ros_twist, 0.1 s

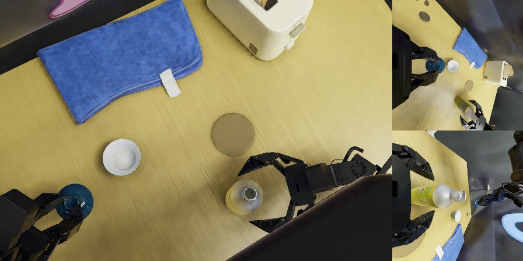R 169 -66 82, 24 88 -42, 97 -26 0, 95. L 305 218 186, 29 -49 -82, -86 -50 0, 27. Camera 165 31 993, 19 -10 -98, -47 -88 0

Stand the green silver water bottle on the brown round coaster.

right_twist: {linear: {x: 0.004, y: 0.004, z: -0.006}, angular: {x: 0.00, y: 0.00, z: 0.00}}
right_gripper: {position: 0.055}
left_twist: {linear: {x: 0.000, y: 0.000, z: 0.000}, angular: {x: 0.00, y: 0.00, z: 0.00}}
left_gripper: {position: 0.017}
